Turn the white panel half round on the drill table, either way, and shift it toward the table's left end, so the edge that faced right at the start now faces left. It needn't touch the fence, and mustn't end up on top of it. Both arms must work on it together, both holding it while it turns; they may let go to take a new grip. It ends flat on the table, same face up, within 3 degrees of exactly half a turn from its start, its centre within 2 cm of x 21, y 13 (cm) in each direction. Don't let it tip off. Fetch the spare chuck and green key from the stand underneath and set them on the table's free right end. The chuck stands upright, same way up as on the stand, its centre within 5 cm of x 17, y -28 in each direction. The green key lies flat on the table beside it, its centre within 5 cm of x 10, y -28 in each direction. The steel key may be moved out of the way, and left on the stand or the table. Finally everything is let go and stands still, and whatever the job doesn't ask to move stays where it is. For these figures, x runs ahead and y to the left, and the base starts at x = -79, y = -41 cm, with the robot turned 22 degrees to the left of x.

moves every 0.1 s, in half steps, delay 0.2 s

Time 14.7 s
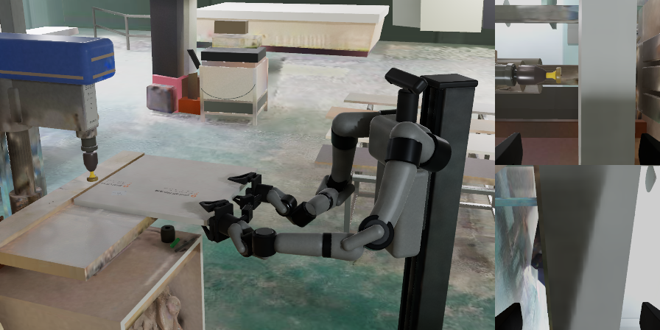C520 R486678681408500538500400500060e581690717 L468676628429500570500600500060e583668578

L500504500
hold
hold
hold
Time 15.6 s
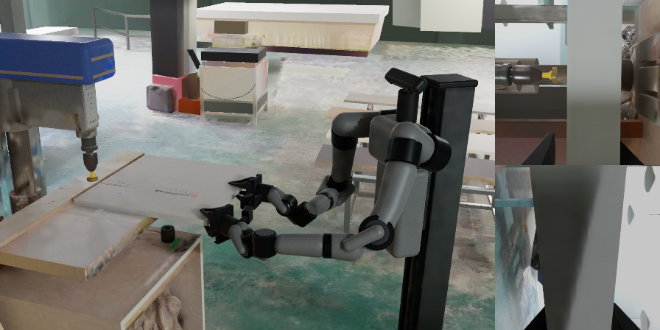C520 R487678680408500538500400500022e582690717 L468678628429501570501600499022e583668578

R500496500499500502483 L500496500499500502482
R498498499500500500483 L500496500501500502482
L500496500
L499496502
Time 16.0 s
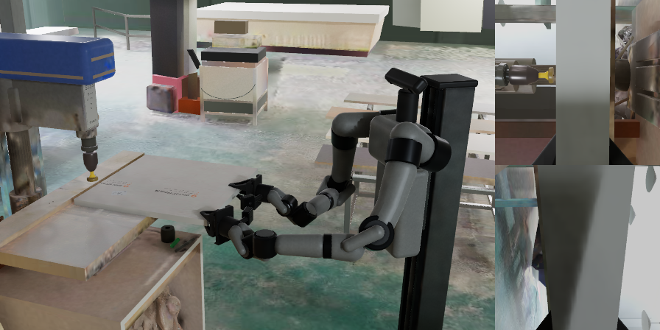C520 R487678680408500538500400500018e582690717 L468678628429502570501600499018e584668578

hold
hold
R503500495500496500490 L510498494500498500490
R507498489500492500490 L520498487500494500490
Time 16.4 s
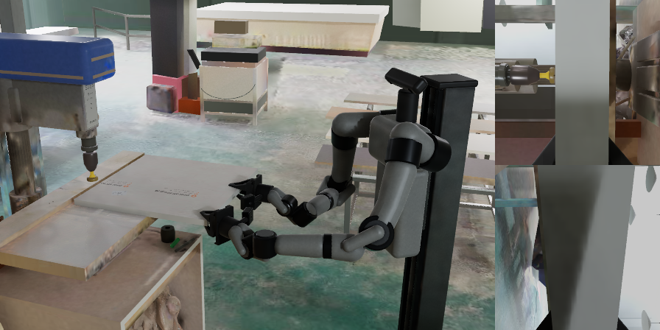C520 R487678680408500538500400500018e582690717 L468678628429501570501600499018e584668578

R512498478500486500490e530510506 L538494473500486500490
R513498473500482500490e535512507 L549498463500482500490
R516498463500474500490 L564498455500478500490
R514496462500470500490 L573500451500474500490e605528461
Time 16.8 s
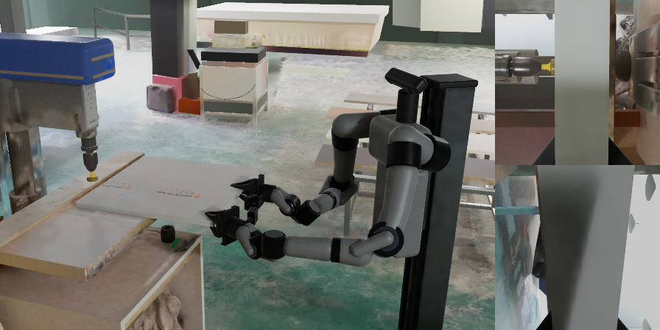C520 R489678678405500532500400501018e585690720 L475678624423501564500600499018e594672574

R514496456500466500490 L582498449500468500490e614526468
R509496457500464500490e511480544 L584498450500466500490
R504496460499462502490 L581498459500464500490
R498496462499460502490 L579498467500462500490
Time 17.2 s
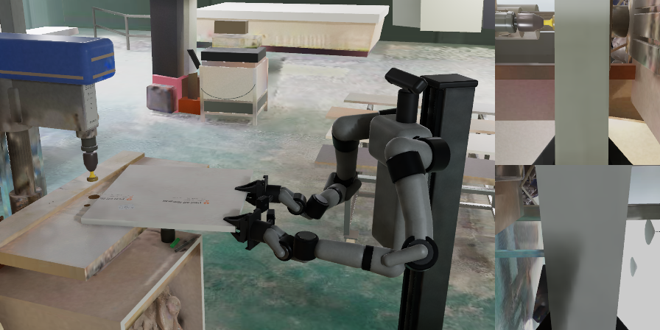C520 R492678671401501513499400501018e588688725 L487678615413501549501600499018e612676568

R488498468500458500490 L570498479500462500490
R480498472502460501490e484456554 L563498488500462500490
R470496480502462501490e475452549 L548496500500462500490
R461496482500460500490 L539496508502462501490e522526535
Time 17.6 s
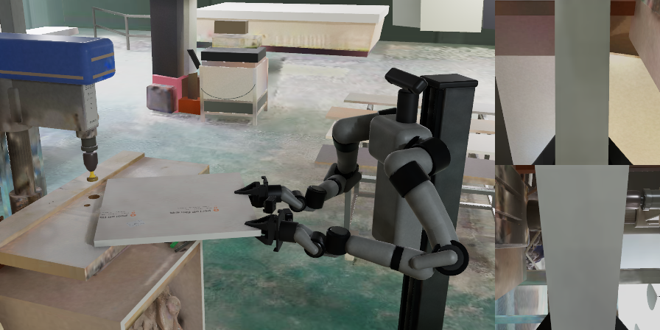C520 R491678663401500485499400501018e589683734 L501678608403501523501600499018e629679567

R449496489500460500490 L524494519502464501490e497532545
R444496492499462502490 L514494526500464500490
R437494496499464502490 L498496532500466500490
R435494497500468500490 L490494537501468502490
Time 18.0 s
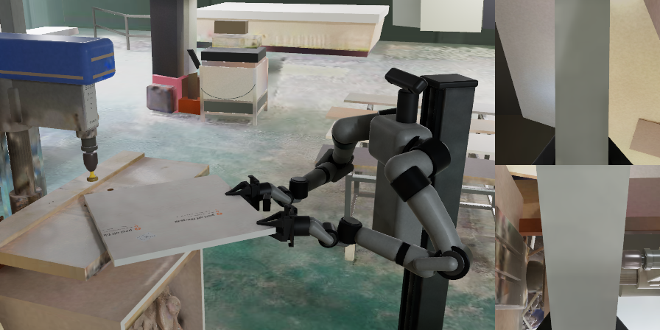C520 R483678659409500458499400501018e584675741 L508678610400501495501600500018e633686576

R434494501500470500490 L481492541501472502490
R433492503500472500490 L477490541499472502490e434524570
R430492506498474499490 L470488544499474502490e425514567
R428490506498474499490 L466488545499476502490
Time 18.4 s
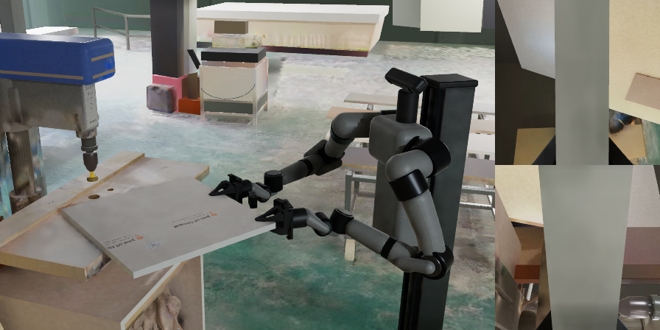C520 R470678659421500439500400499018e575669741 L507679616404502473502600501019e625694592

R430490506498476499490e445498450 L464488544499478502490
R432490507498480499490e443498442 L464488542499478502490
R446494502498484499490 L470492536499482502490e437490552
R454490502498488499490 L475492531499486502490e442484532
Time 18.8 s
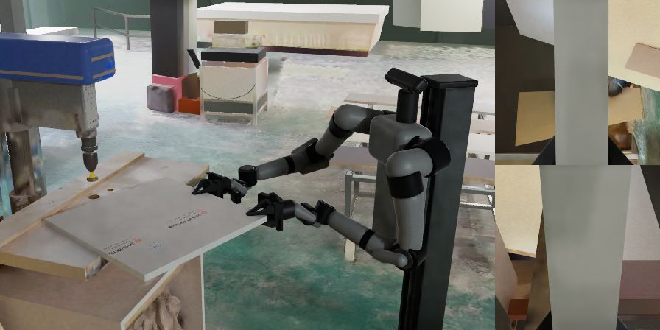C520 R457678660434500425500400500018e564667734 L500679625410502457502600500019e613696607

R469492500498492501490 L482490522499492502490
R475492502498496501490e479502463 L487494517499494502490
R485494500e490510477 L495496511
R495494497 L498494506e490496497
